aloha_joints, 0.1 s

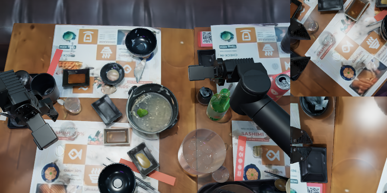R joints -52 -31 63 -75 26 32 59, 611 -180 22, 34 8 -94, 93 8 35, 6. L joints 35 115 20 -111 -1 -19 -61, 376 344 173, 0 0 -100, -60 80 0, 38. Camera 144 51 1057, 34 1 -94, 2 -100 0
[0.614, 2.012, 0.353, -1.943, -0.015, -0.331, -1.057, 0.35, -0.911, -0.546, 1.104, -1.313, 0.447, 0.551, 1.035, 0.05]

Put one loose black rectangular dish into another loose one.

[0.614, 2.011, 0.353, -1.943, -0.015, -0.331, -1.057, 0.35, -0.917, -0.557, 1.101, -1.345, 0.449, 0.569, 1.063, 0.00]
